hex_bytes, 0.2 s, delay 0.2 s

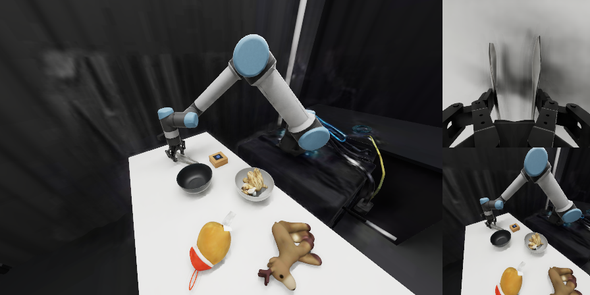R -296 489 640, -1 100 -1, 50 1 87, 54. Camera 524, -3 56 83, 100 6 0

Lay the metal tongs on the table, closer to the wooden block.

8047FD81A800800800D60
